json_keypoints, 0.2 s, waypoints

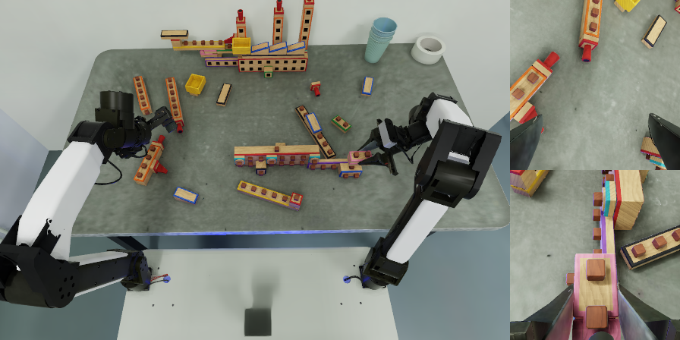R 316 -306 81, 0 69 -73, 100 1 1, 31. L 336 255 185, 60 -12 -79, 34 -86 38, 86. Camera -125 -9 823, 48 1 -88, -1 -100 -1
{"right": {"points": [316.5, -388.5, 168.5, 290.7, -306.3, 81.2, 342.0, -305.6, 81.7]}, "left": {"points": [264.5, 269.6, 280.6, 354.1, 209.5, 205.8, 318.4, 301.2, 165.2]}}

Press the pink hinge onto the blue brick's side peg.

{"right": {"points": [312.7, -390.1, 162.6, 301.6, -306.1, 77.1, 321.6, -305.8, 77.1]}, "left": {"points": [264.7, 269.6, 280.6, 354.1, 209.8, 205.5, 318.3, 301.1, 165.1]}}
